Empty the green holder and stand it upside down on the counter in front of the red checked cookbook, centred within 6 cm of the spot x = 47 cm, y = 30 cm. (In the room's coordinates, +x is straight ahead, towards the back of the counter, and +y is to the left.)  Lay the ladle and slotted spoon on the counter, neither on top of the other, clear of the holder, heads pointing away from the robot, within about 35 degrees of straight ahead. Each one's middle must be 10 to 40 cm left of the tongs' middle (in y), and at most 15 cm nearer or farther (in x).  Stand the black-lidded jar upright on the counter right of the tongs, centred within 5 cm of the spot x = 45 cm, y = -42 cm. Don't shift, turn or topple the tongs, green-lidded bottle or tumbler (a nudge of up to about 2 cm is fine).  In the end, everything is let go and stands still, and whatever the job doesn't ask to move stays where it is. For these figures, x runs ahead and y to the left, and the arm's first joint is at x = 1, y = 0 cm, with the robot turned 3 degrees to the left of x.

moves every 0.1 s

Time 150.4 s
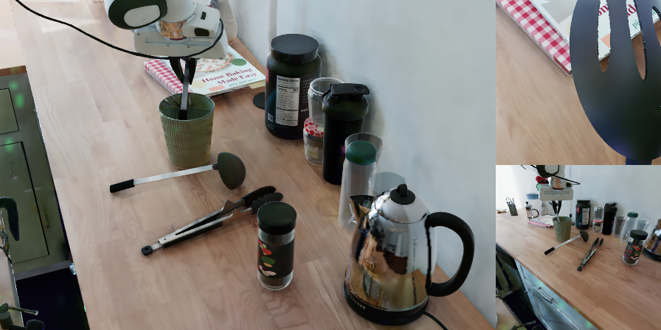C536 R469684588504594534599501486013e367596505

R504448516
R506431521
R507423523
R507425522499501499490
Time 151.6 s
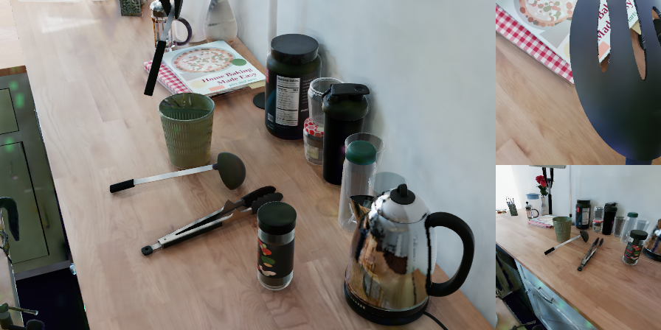C536 R463647592503599513593502464013e369597509

R505538502484518507490
R509532506489513505490
R512535509490511504490
R513537511491510504490
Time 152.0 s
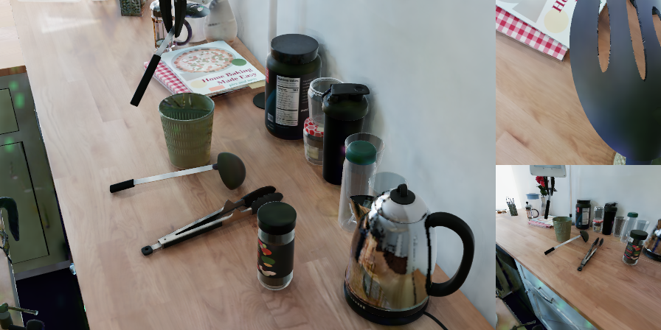C536 R463658591497600501586503450013e374599513

R513541511491510505490
R512531511493507504490
R513534512493507504490
R513535512493508504490
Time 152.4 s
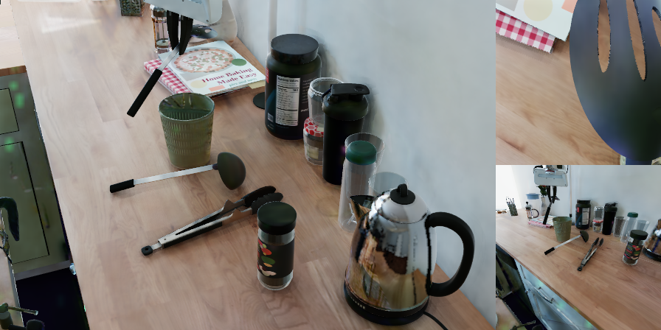C536 R465670592491599495581504441013e380603518

R513541513492509504490
R512533512493507503490
R513536512492507504490
R513538512492508504490
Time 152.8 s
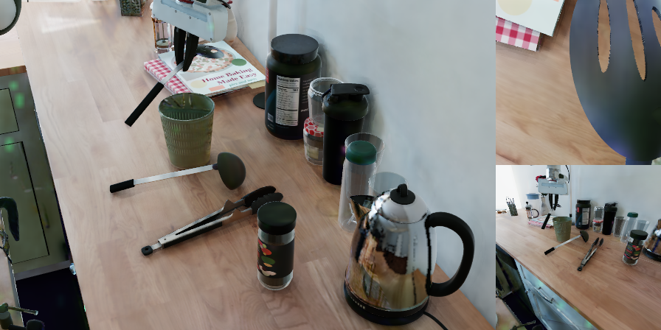C536 R467681594485598489575504434013e386608523

R514542512491509504490
R513535512493507503490
R513537512492507503490
R513539511492507504490
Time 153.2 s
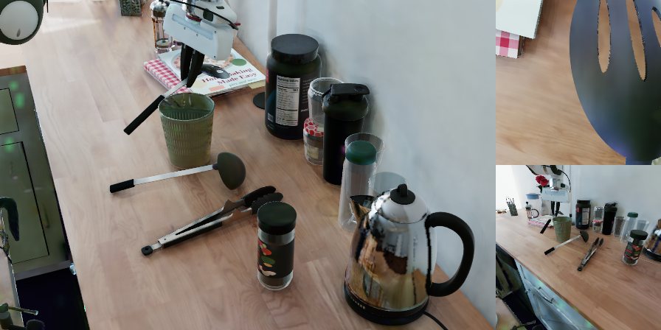C536 R468692595478596484568504427013e393614529

R513540511492508504490
R513533511493506503490
R512530510495504501490
R509526510497502500490
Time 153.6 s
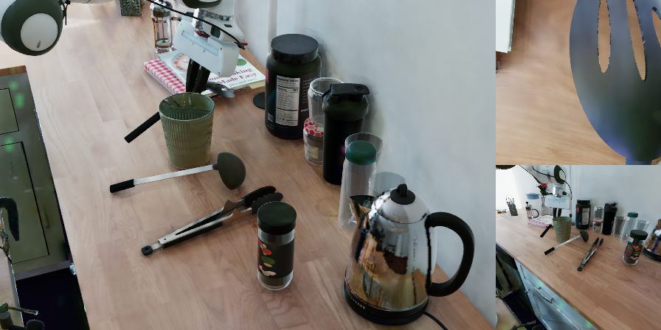C536 R470703596473594480563502422013e398621533

R507522508
R506519508498500499490
R507517508
R508515509
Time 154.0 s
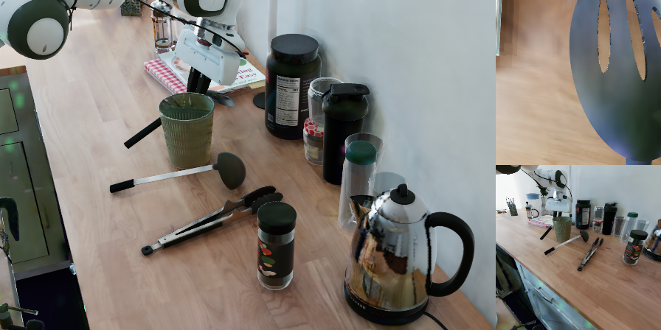C536 R470708596471593479562501422013e400623535

R508514509
R508514509
R508514509
R508515508500500497490
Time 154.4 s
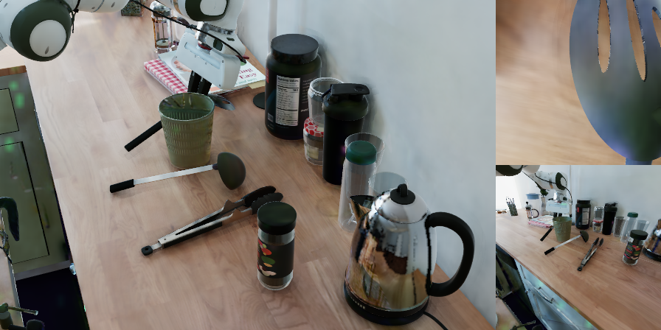C536 R470710597470593478562501421013e401624535

R508513508500500497490
R508510507500500497490
R508508508501499497490
R507506508501499497490
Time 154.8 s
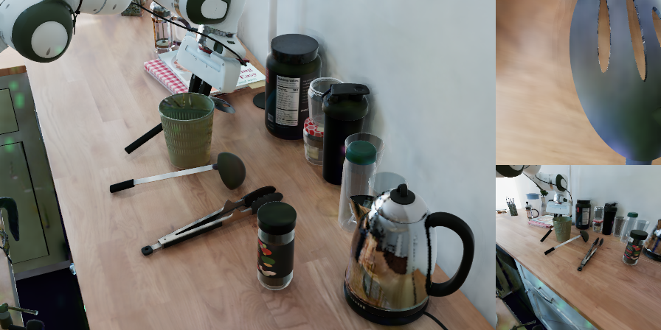C536 R470712596470593478561501421013e401625536

R507505508501499497490
R507505508501499497490
R506505507
R504503506
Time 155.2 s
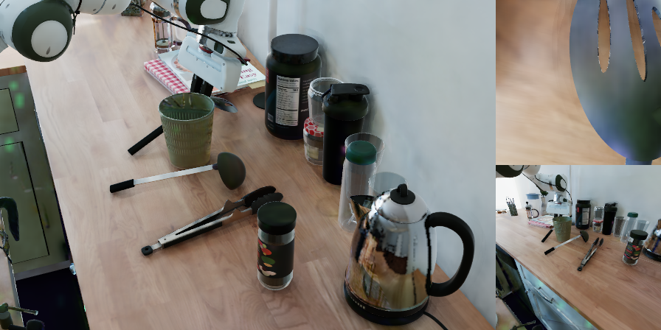C536 R471713598473594478562500421013e401625536

R502502504
R501500502
hold
hold
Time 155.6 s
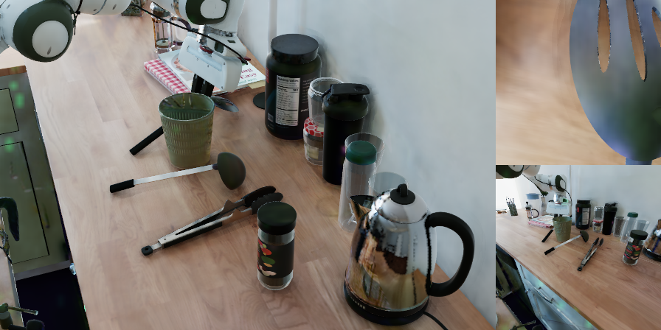C536 R472713599473594478562499421013e401626537

hold
hold
hold
hold
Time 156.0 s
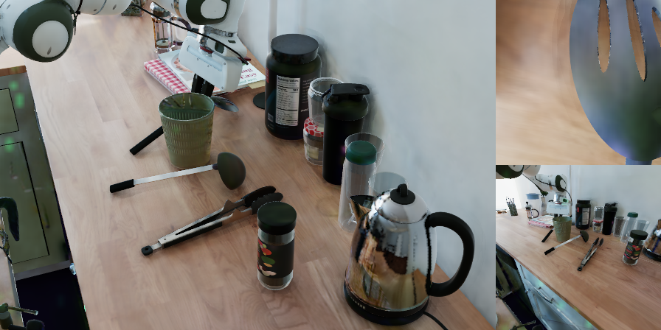C536 R472713599473594479562500421013e401626537

R499505499
R500510499
R500510499
R500509499
R500507499500500500534
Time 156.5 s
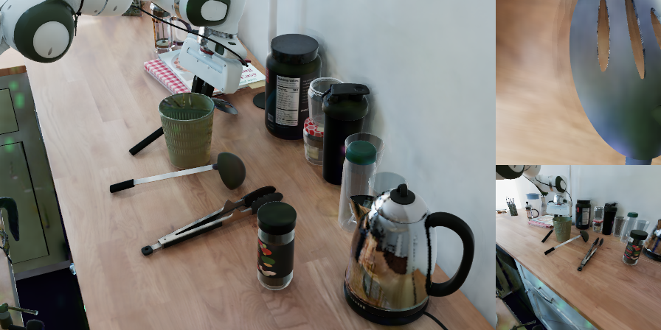C536 R472715599473594478562500422016e401627538

R500505499500500500534
R500504499500500500526
R499501498500500500507
R499499498
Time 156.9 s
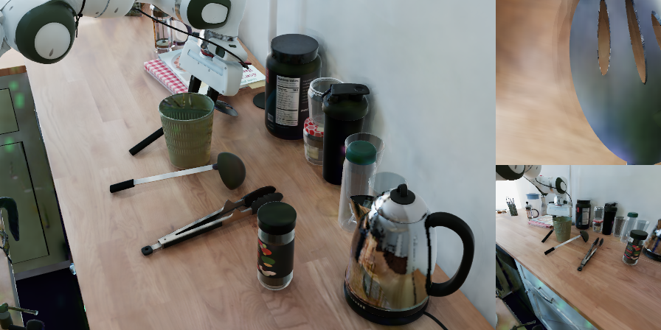C536 R472716599473594479562500422046e402627538

R499498498
R498498498
R499491499
R500483500
R503463502
R505444504
R497430501499495499494
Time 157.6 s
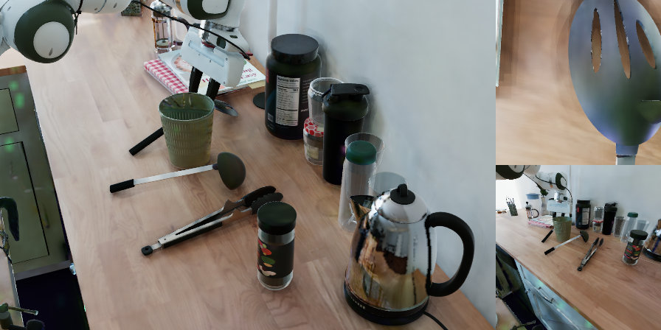C536 R473708600474594479562500422045e401626537

R490425498499491498494
R474427491499484497500
R461431484497479495500
R451435478496475494500
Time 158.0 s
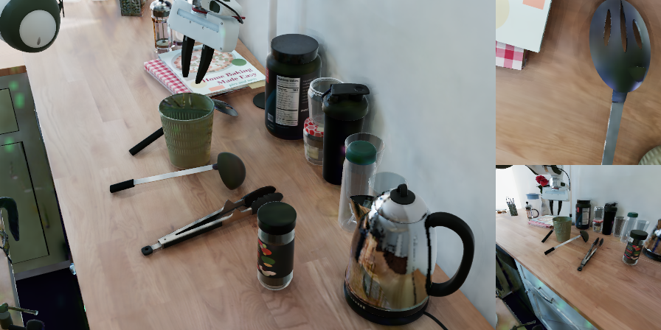C536 R469687600480596479573500432041e395619534

R444438472496473493500
R446442464496474493500
R452447457496475493500
R471460449497481494500
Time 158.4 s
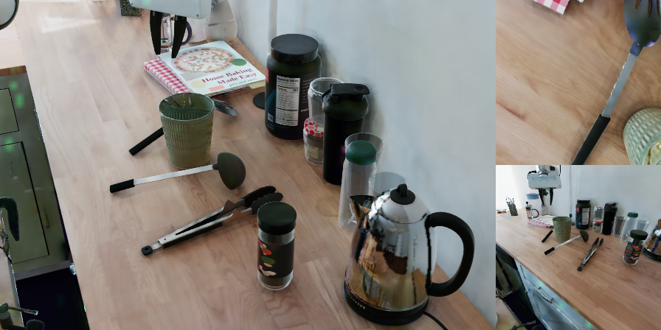C536 R456670593491596474588495452041e381606525

R487472447498486495500
R498483450498490496500
R503492461498493497500
R505495467498494497500
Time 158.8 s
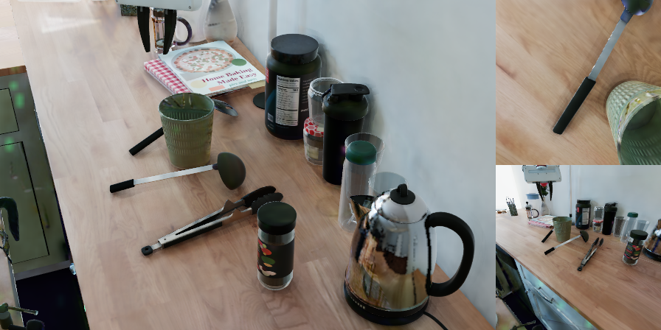C536 R454663581496596473592493461041e373600515

R505496473499495497500
R505495476499495496500
R505494478499496496500
R504494480499497496500
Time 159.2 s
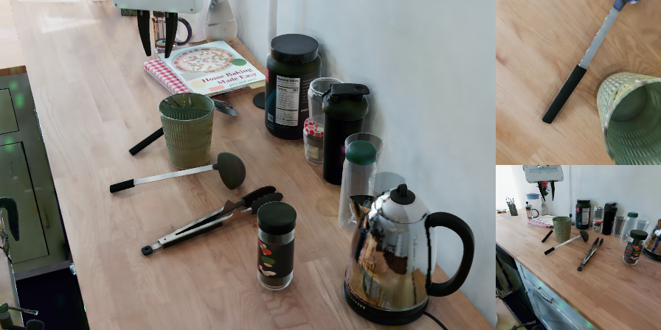C536 R455662576498596473593492464041e370598512

R503494483499497497500
R503495484498497497500
R504495484498497497500
R505495485498497497500
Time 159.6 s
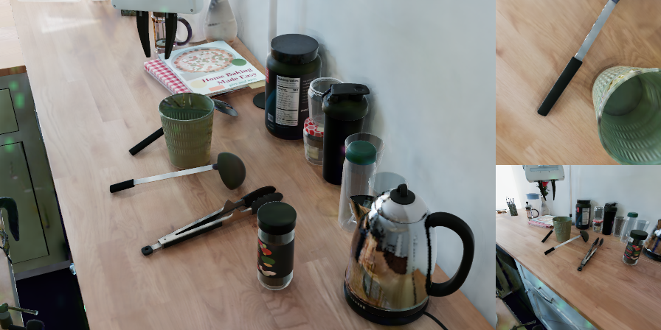C536 R456662572498596473594492466041e369597510

R504495487499498497500
R503496490499499497500
R503496492499499497500
R502497494499499497500
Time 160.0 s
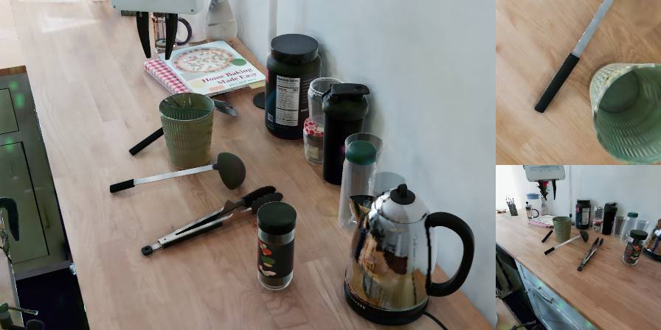C536 R456661571499596473594492467041e368597509

R502497494498499497500
R502497494498499497500
R502497495
R501498498
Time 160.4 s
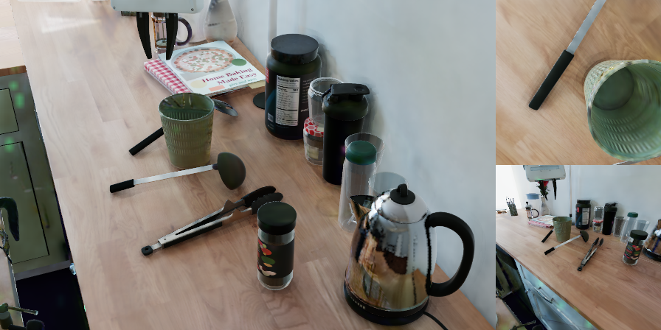C536 R457661569501596472594490467041e367597509

hold
hold
hold
hold
hold
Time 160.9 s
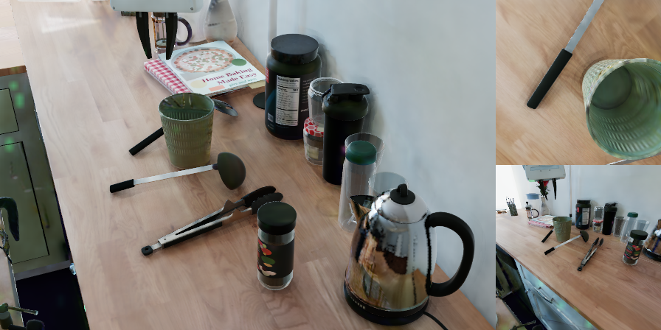C536 R457660569502596472594489468041e367597509

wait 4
R500507500
R499515501
R498529501
R497541502
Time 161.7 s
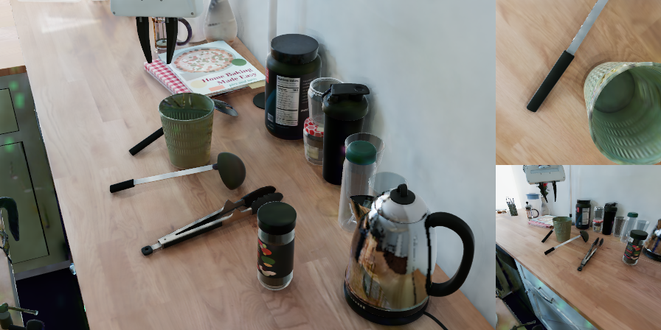C536 R457665570502596472594489469041e367597509

R496545501
R496548501
R497548501
R499546501
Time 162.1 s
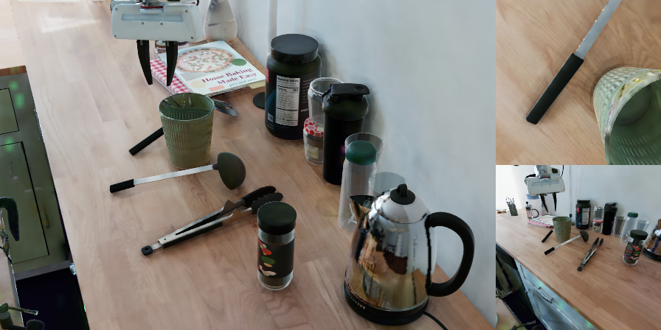C536 R456679570502596472595489470041e367597509

R500534500
R501529499
R503525499
R504523499
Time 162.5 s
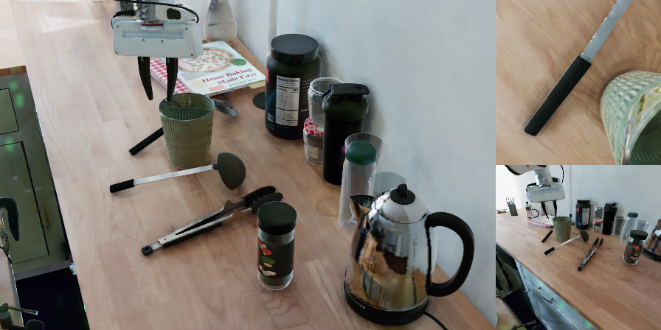C536 R455687570502596472595489470041e368597510

R504522499
R504519499
R504516499
R504511499
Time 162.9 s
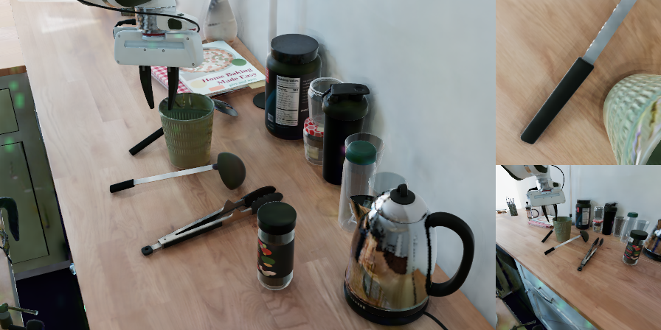C536 R455692570502596472595489470041e369597510

R504510500
R504510500
R504511500
R504513499
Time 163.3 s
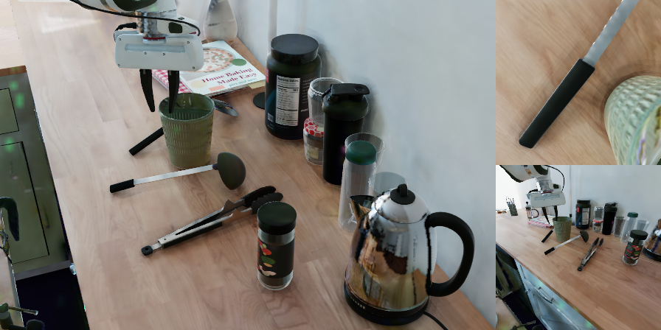C536 R456695570502596472595489470041e369598511

R504510499500503500500
R504508499500503500500
R504505499500503500500
R503503500
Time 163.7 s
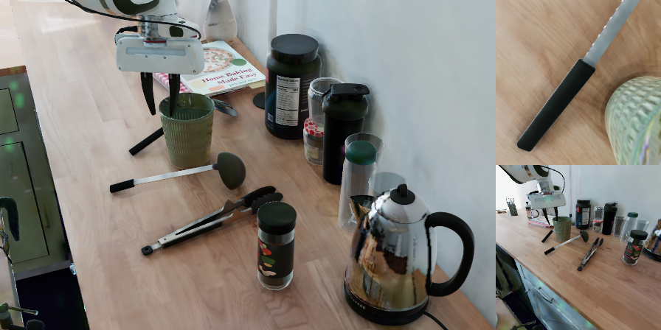C536 R456696570502596472595489470041e370598511

R503503500
R503503500
R503503500
R502502500
hold
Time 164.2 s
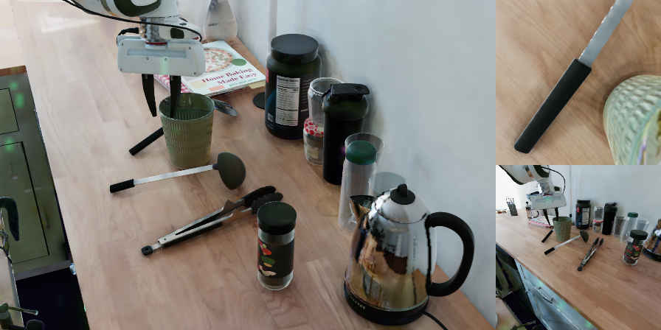C536 R456697569502596472594489468041e370598511

hold
R501499502
R501498502
R501498502
R500499502
hold
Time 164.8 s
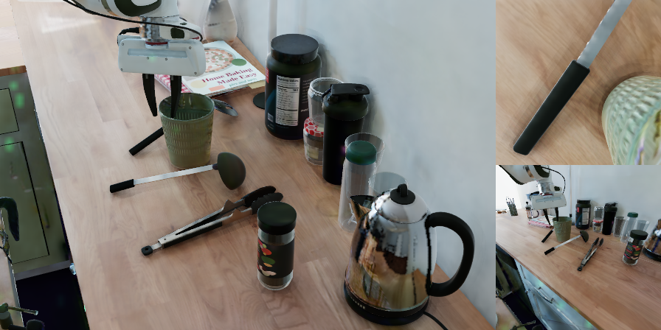C536 R457697570502596472594489468041e371598511

hold
hold
R499500501500500500460
R499500500500500500460
R499499500500500500475
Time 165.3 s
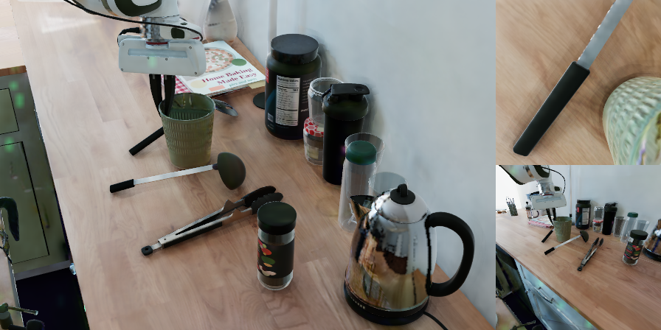C536 R457697570502596472594489468008e371598511

R499499500500500500493
R499499500500500500493
R499499500500500500493
R499491500
R499483500
R495465502501498500493
R491448504502497500493
R478435511507492499493
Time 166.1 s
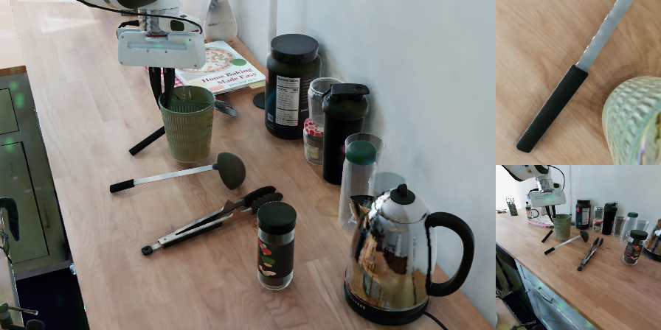C536 R457691572502596473594489468008e369598510

R466429517511488499493
R457433519514484499493
R452439518516482500493
R453456514517482502493
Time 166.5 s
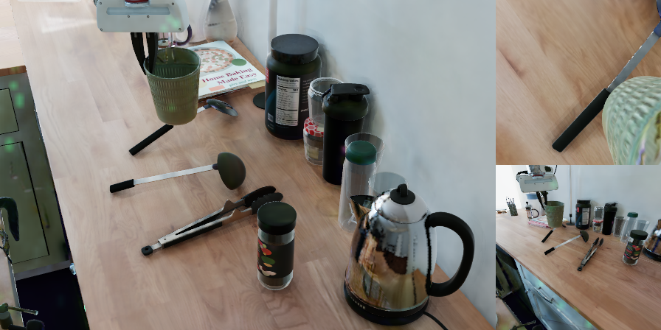C536 R447673580506599487598492480008e360595504

R457472510517481504493
R464491507518481506493
R471504507519481507493
R476512507520481508493
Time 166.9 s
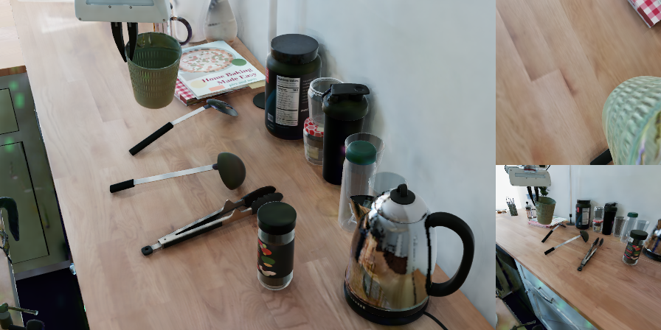C536 R436670585499600503600501497008e354594498

R478515506520481508493
R478514507521481508493
R477513509521481508493
R476511510522482508493
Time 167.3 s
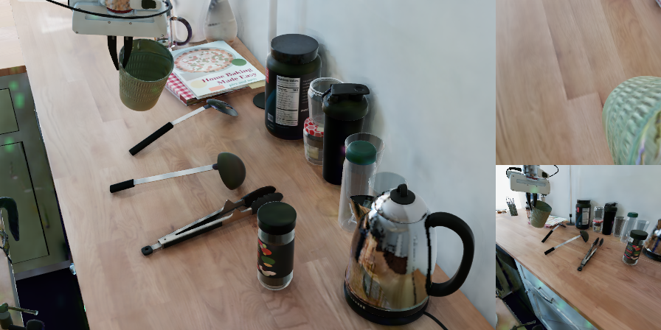C536 R431677588485597518598512516008e353594495

R476510510522482508493
R476509510523482508493
R477509511523482508493
R477510512523482509493
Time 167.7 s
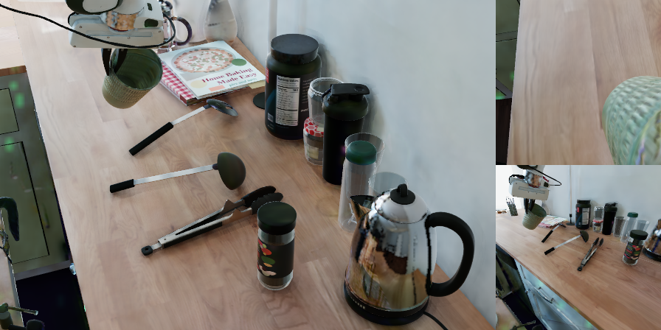C536 R424681591470590532592518535008e355594494

R478511513522482509493
R478512513522482509493
R478512513521482510493
R477511513521482511493
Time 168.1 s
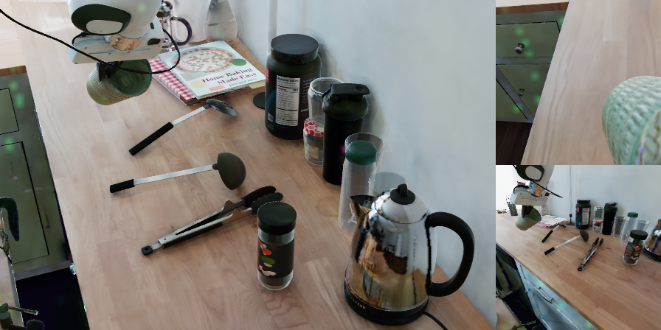C536 R418687595456579542583518554008e359595496

R477510513521482511493
R477509514522481511493
R478508514522481511493
R479507515522481512493
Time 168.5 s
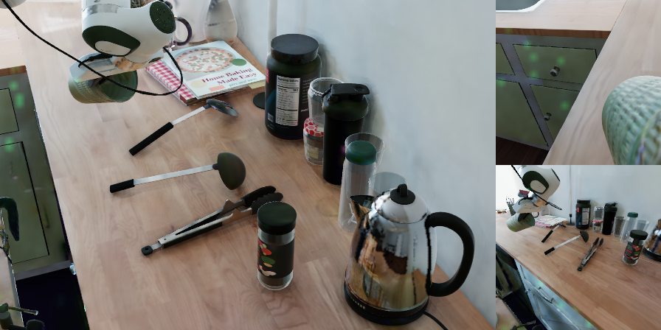C536 R410693597440566545569515570008e365596503

R481506516522482512493
R482505517522482512493
R483506517522482512493
R485507516521483511493
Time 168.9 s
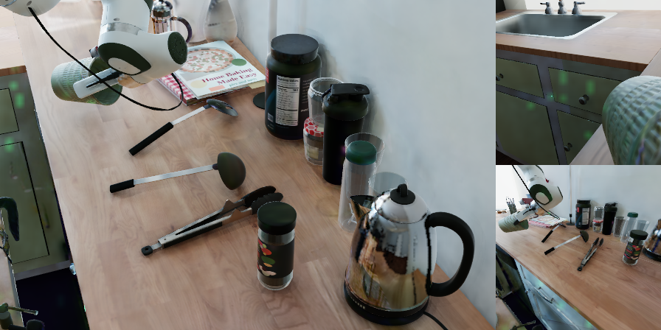C536 R403698601425550543554509584008e373599512

R487509515520484510493
R493504512515489507493
R497504509511493505493
R499502507508496504493
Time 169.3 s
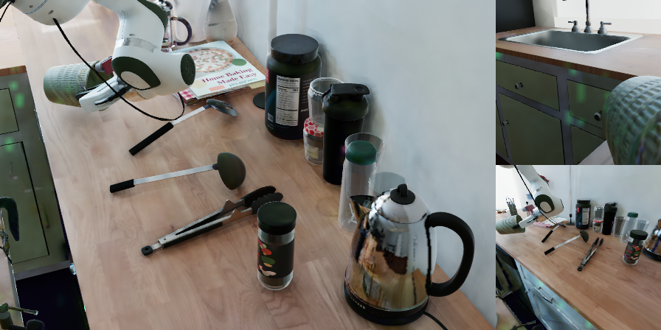C536 R401704603418541539545503589008e379603521

R499500506507497503493
R499499505507498503493
R499497505507498503493
R499494504506499503493
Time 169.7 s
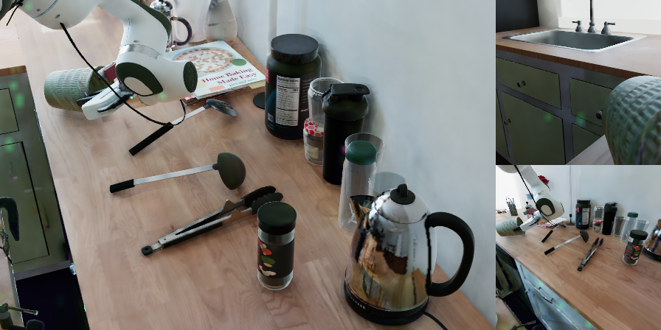C536 R400708603417540538543502590008e381605524

R499494504506499503493
R499494504506500502493
R499495504506500502493
R499494503505500502493
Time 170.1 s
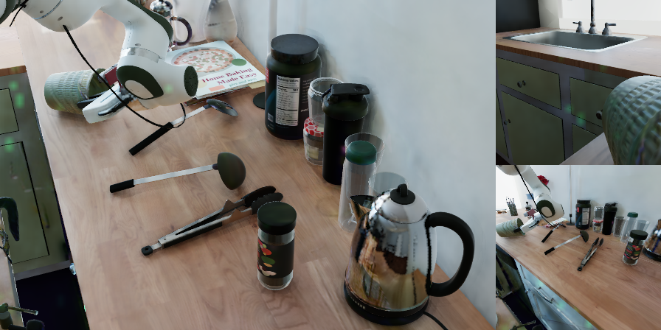C536 R400710604416539539543502590008e382606525

R500493503505500502493
R500493502504500502493
R500493502504500502493
R500493502504500501493
R500493502504500501493
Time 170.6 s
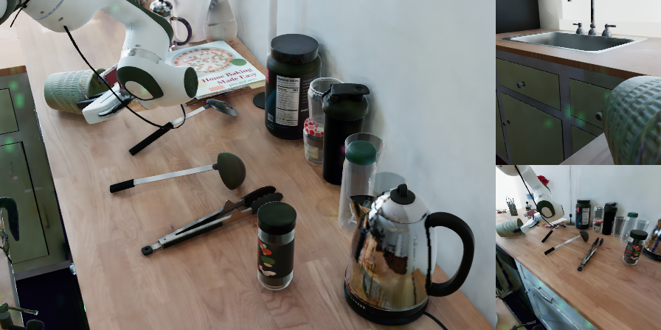C536 R400710604416538539543501590008e383606525

R500493502504500501493
R500492501503500502493
R500493500
R500495500
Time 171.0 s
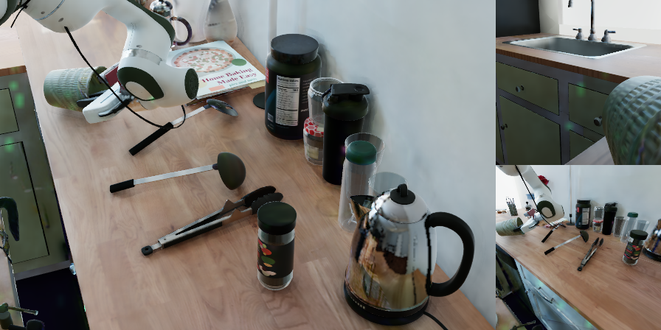C536 R400709604416536540543499590008e383607525

R500497500
hold
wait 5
R500506500
R500512500
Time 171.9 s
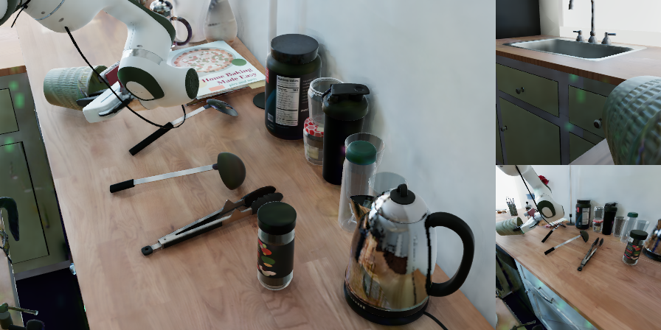C536 R400708604416536540542499591008e383607525

R500512500
R501510500
R501507501500500499525
R502504501500500499525
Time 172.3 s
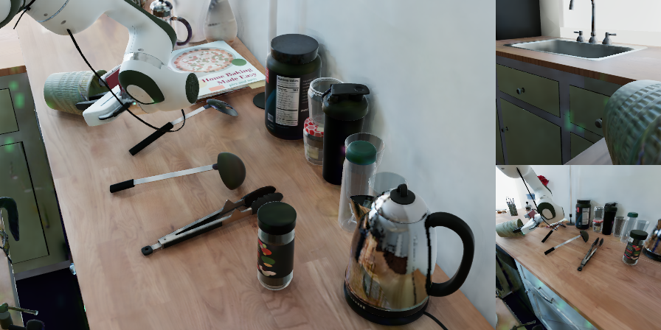C536 R400710604415535540542499591022e384607526

R502504501500500498518
R502507499
R501508498
R500508498
R500508498
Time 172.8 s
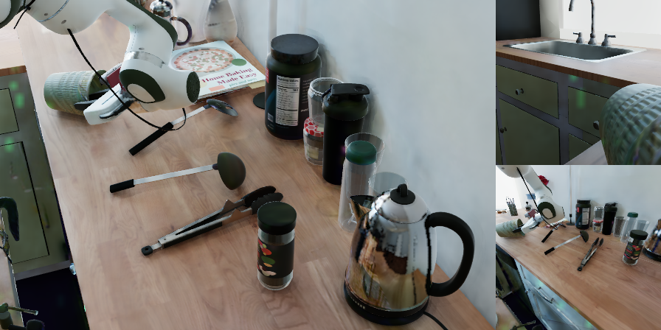C536 R400710605415535540542498591031e384607526

R508503494
R516497490
R526489484498500498540
R535482479498499497540
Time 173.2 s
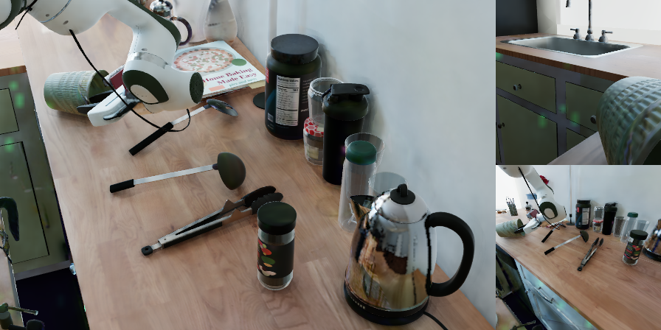C536 R405710603417537541544498590056e385608525

R538475475497499496540
R529477479497498498521
R527475477495498495509
R525473474493498492500
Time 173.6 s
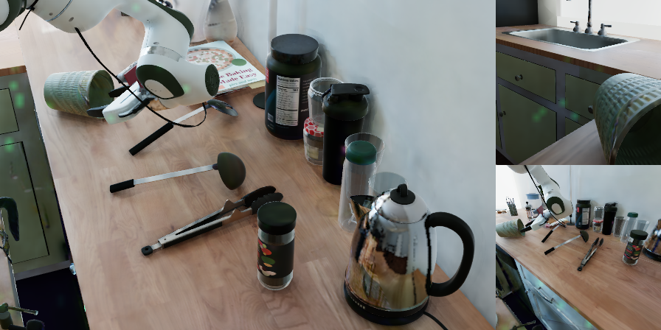C536 R415706597419541541543496590086e386607523

R527470470491498489500
R521472475493499491500
R528466468491500487500
R534464461489500484500
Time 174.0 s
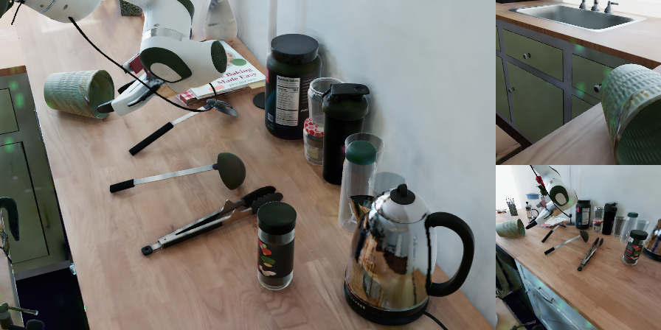C536 R423699590423553536541497591086e383604518

R533460460488500479500
R528456464487501477500
R507455477487501475500
R488456488487501475500
